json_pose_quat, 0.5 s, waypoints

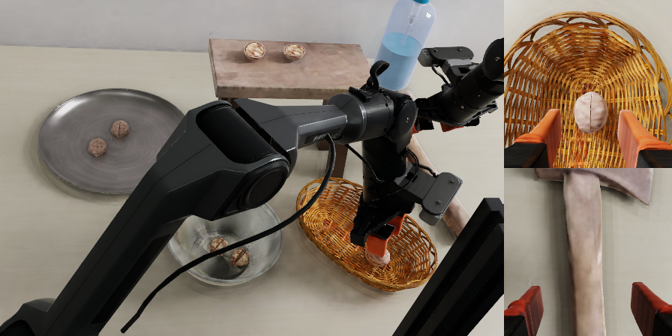R 438 -281 91, 42 7 -91, 16 -99 -1, 66. L 209 -141 68, -16 -27 -95, -75 66 -6, 43. Camera -263 201 704, 68 -18 -71, -11 -98 14
{"right": {"position": [0.438, -0.281, 0.091], "rotation": [0.020, -0.973, -0.077, -0.216], "gripper": 0.066}, "left": {"position": [0.209, -0.141, 0.068], "rotation": [0.129, 0.401, -0.902, 0.091], "gripper": 0.043}}

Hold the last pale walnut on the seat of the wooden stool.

{"left": {"position": [0.209, -0.140, 0.027], "rotation": [0.140, 0.399, -0.903, 0.070]}}
